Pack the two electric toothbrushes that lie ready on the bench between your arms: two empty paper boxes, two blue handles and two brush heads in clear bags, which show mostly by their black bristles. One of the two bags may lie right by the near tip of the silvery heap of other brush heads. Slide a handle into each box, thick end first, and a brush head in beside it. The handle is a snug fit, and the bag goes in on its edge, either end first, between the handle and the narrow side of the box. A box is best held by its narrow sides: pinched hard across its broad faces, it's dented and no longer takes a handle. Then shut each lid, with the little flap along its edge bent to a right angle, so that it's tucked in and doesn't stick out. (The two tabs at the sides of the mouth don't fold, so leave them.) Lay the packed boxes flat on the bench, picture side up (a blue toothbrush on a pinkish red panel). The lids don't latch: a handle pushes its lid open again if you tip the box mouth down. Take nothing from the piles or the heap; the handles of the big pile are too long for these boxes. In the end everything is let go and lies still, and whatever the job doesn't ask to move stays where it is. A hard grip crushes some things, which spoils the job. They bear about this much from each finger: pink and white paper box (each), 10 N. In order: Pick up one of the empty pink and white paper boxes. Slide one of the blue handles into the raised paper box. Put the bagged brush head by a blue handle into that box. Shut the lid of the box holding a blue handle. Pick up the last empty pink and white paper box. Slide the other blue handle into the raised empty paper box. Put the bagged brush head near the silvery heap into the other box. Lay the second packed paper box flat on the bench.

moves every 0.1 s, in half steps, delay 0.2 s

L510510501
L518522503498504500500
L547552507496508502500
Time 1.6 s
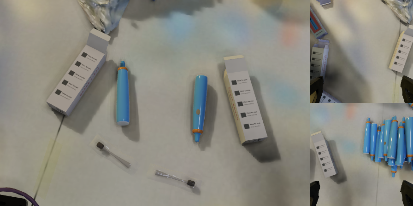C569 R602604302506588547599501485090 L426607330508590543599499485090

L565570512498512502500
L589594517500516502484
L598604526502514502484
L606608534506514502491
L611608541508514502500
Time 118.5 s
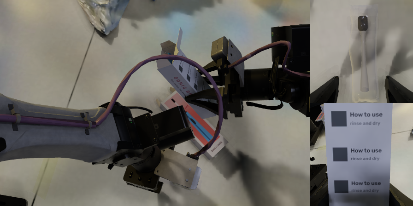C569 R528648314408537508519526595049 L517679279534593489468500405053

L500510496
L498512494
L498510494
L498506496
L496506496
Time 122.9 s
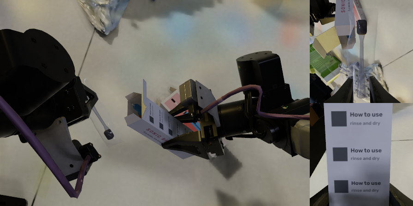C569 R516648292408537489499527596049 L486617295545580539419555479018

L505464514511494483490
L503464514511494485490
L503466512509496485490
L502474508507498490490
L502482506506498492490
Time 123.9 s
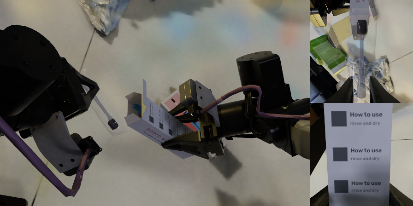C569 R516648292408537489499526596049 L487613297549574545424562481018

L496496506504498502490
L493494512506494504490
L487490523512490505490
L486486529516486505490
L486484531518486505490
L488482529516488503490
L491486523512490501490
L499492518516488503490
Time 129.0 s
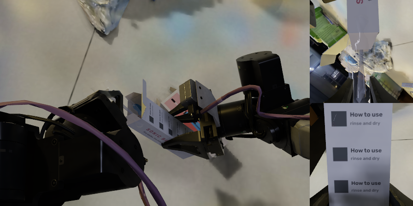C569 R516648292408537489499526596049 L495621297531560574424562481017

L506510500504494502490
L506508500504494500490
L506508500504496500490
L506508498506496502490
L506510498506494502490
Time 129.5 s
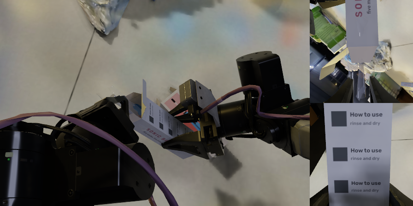C569 R516648292408537489499526596049 L497623296529559576424562481017

L506512498504494502490
L506512500504496502490
L504510500504496502490
L502506500504496502490
L498506502
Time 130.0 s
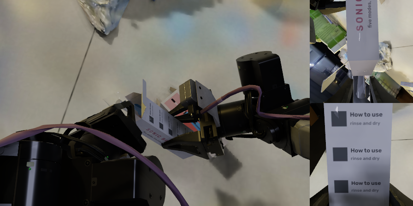C569 R516648292408537489499526596049 L499625295528557577424562481017

L496502502
L494500504
L494500504
L494500502
L494500502
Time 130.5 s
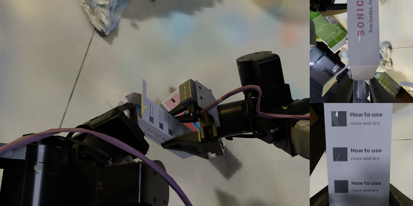C569 R516648292408537489499526596049 L500626295527557578424562481017

L494500502
L496502500
L496502500
hold
hold
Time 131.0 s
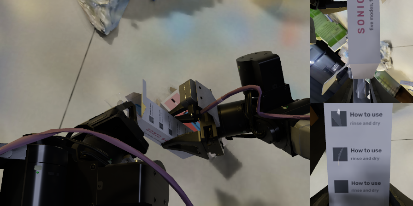C569 R516648292408537489499526596049 L499626295526556579424562481017

hold
hold
hold
hold
L502498500500500498514
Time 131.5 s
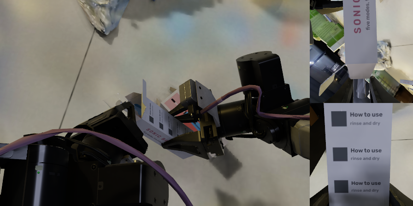C569 R516648292408537489499526596049 L499626295526556579423561481017

L502498500500500498513
L502498500500500498510
hold
hold
hold
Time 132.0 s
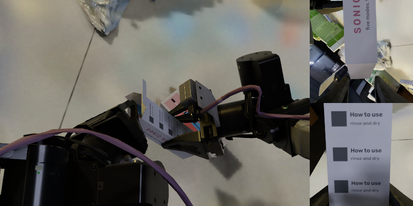C569 R516648292408537489499526596049 L499626295526556579423561481029

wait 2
L500498500498502498500
L500496502
L498490504488510497500
L498484506480518495500
L496478506469526492500
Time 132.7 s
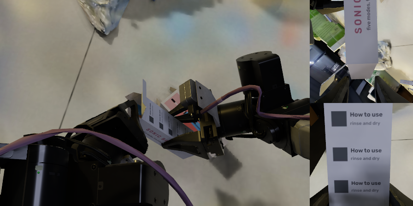C569 R516648292408537489499526596049 L499626295526556578424562481029

L500476504465534490500
L506478498461540492500
L514476493459544490500
L517472487459546490540
L515474483461548490540
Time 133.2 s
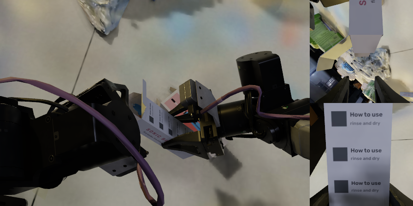C569 R516648292408537489499526596049 L496622300536567565425562477029

L513480477467542492537
L512486471474536494518
L512492469482530495509
L510494473488522497500
L509494479492516498500
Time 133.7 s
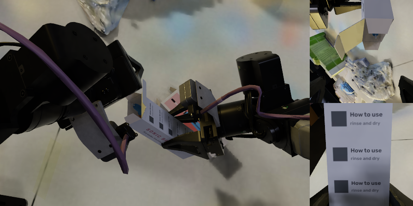C569 R516648292408537489499526596049 L496618302547575546425562477085

L505492484494512498500
L505490488496510496500
L505494490496508496500
L502496494
L500496496
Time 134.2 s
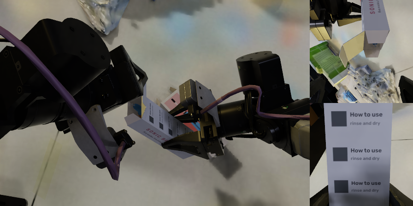C569 R516648292408537489499526596049 L497618299551576540423561480085

L500496498
L500496500
hold
hold
hold
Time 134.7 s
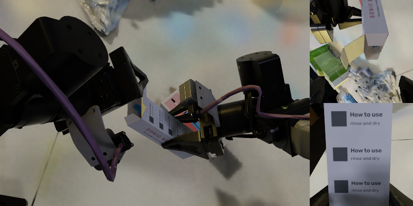C569 R516648292408537489499526596049 L497618299552576538423562481085

L506510504502498498500
L514520505
L530542502
L544564497
L546566497
L540556500
L514534507504492496500
L494524506504492496500
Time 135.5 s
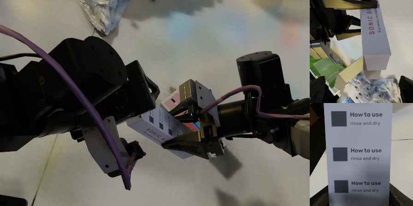C569 R516648292408537489499526596049 L503624297553577536423562482085

L468522506504494498500
L452516503504494498500
L448524501
L448536499
L458554495
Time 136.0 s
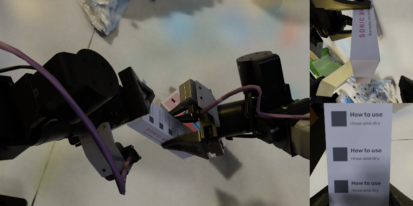C569 R516648292408537489499526596049 L499627297554574539425564482085

L467566492498500506500
L484564493498502506500
L498556498
L506540500
L510528501
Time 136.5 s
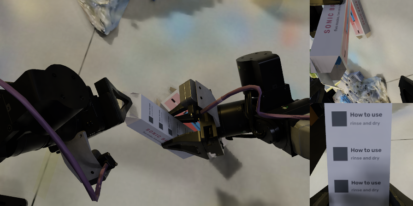C569 R516648292408537489499526596049 L492634296553575540425563481085

L506516502
L498510502
L490502503498500502482
L486494501498500502482
L504482504498500502490
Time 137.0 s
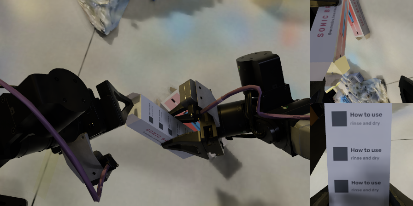C569 R516648292408537489499526596049 L492636296554574540425564482081

L526470504
L541470508
L543480507
L534500502496500506500
L528514498498498506500
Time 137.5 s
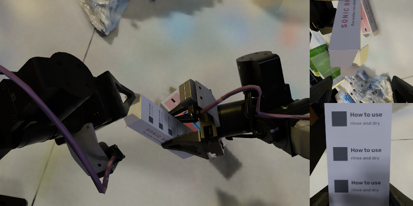C569 R516648292408537489499526596049 L496629298555573540426565482068

L520522499498496506500
L518520499498496504500
L514512503
L516508505502494500500
L520506505502494498500
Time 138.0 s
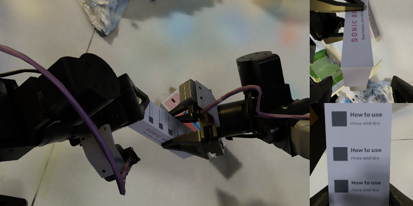C569 R516648292408537489499526596049 L500631297553576537424562482068

L524508507502494498500
L520506507502494498500
L516504507504494498500
L512500507504496498500
L510500507
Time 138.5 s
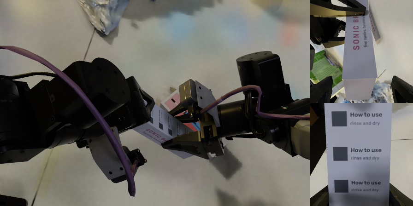C569 R516648292408537489499526596049 L503632296553576537424562482068

L508502508
L508502508
L506502506
L504502504
hold
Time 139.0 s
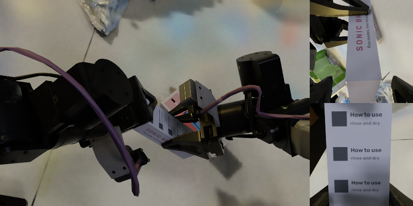C569 R516648292408537489499526596049 L504632297553576538424562482068

hold
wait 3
L500500498
L504500496500498500500
L506498496
L508496498
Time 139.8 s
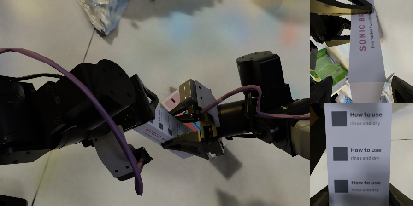C569 R516648292408537489499526596049 L504632297553575540425563482068

L506494502
L506496502
L506496502
L508496502
L508494502
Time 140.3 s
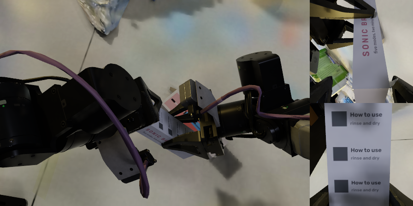C569 R516648292408537489499526596049 L505632297553575540425563481068

L510494501
L510494501
L510494503
L510492503
L510492503
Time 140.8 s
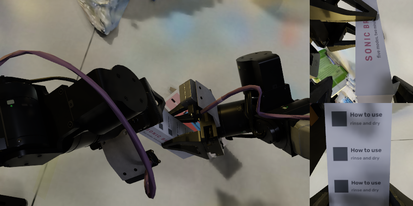C569 R516648292408537489499526596049 L507632297552576540424562481068

L510492501
L510492501
L510492501
L510494503
L508494504
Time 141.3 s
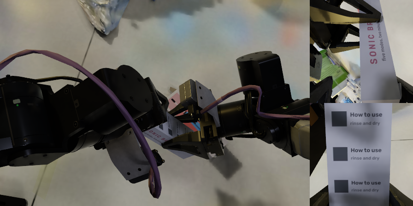C569 R516648292408537489499526596049 L508632297552576540424562481068

L506494502
L504494502
L502494502
L502494502
L502494502
L502494502
L502494502
L490504499
L480514495
L458500497
L436486496
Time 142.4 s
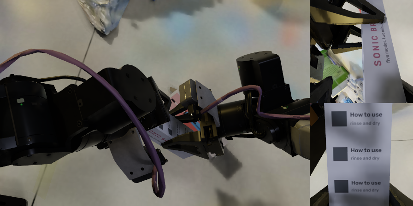C569 R516648292408537489499526596049 L509632297552575540424563481068

L416460497496498496500
L398450496492498498500
L410464497483496485500
L430476498474496471500
R502492502502502502500 L460494504459496450514
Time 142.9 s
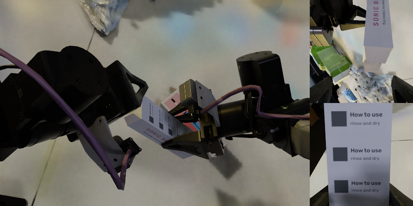C569 R516648292408537489499526596049 L498621299557569544432570478068

R502486502504502504500 L480512505446496435514
R508452506513506513500 L504510502435502422508
R513424509519510523500 L520494497431508412500
R515380519526516534500 L533476490426514406500
R512350527530518540500 L537468482422518405500
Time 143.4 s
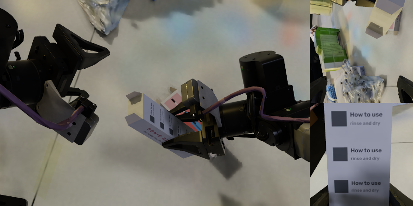C569 R516645292407535492500523597049 L488619307573556539464580452081

R498356534524516535500 L540466474418524411500
R486374539516512525500 L538468472417528417500
R484420535505508514500 L534466468422530429500
R486446533502506508500 L530466466426530438500
R489470523 L530464462429530446500
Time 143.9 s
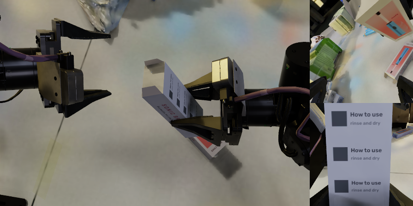C569 R517622296402518505507510599049 L493617309595524519502556417081

R491486517 L528466460431530452500
R493490514 L529472456431528460500
R495490516 L531474450436526466500
R495490516506504502500 L523474455448522475500
R495488516506504502500 L514482463461516482500
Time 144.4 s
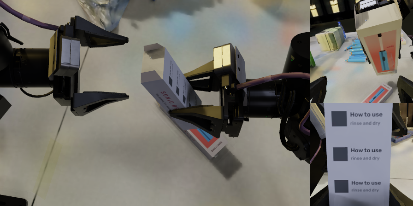C569 R516618297401516505507511599049 L500614306600498501501512401081

R495490514506504500500 L503490478475508489500
R497490510 L497502486484504495500
R498496506 L494512492490500499500
L494518494492498502500
L496522496492498504500
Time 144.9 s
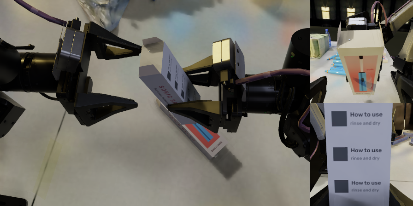C569 R516617299401516507509509599049 L504608301599487493492494401081

L496524496494498504500
L496520498494498502500
L498512498
hold
hold
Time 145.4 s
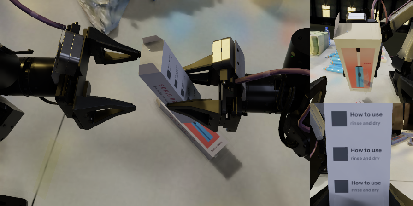C569 R516617300402516508509509599049 L503611300599488494493490401081

hold
hold
hold
hold
hold
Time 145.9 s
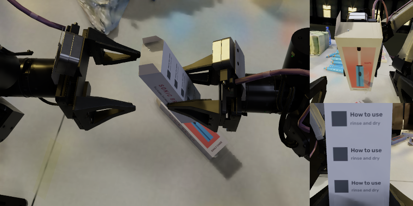C569 R516617300402516508509508599049 L503611300599487494493490401081

L506502500
L510500499
L524496501502502500500
L532492504
L540488506
L541480510506498498500
